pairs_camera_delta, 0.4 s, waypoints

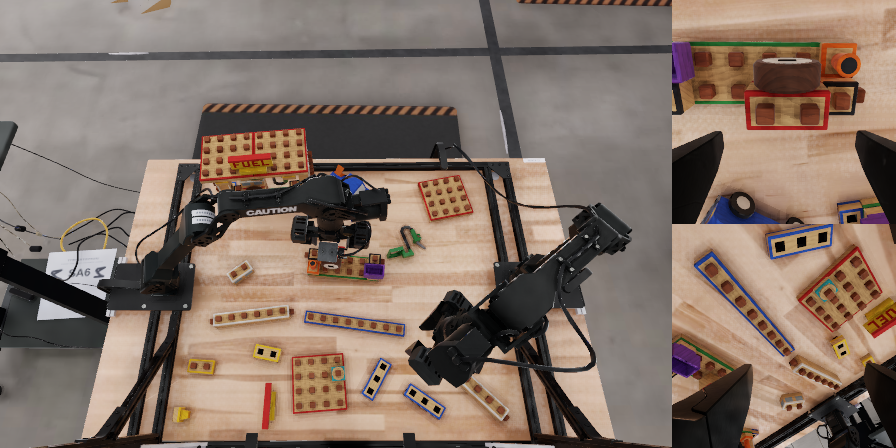R 158 222 780, -48 35 80, -56 58 -59, 59. L -11 46 985, 1 41 91, -100 -8 5, 71. Camera 1050, -1 -42 -91

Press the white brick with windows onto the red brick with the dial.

R: position x=+0 y=+0 z=+0 grip=-1 | L: position x=-143 y=+30 z=+19 rotation rx=-0.6 ry=-11.6 rz=-24.5 grip=-1
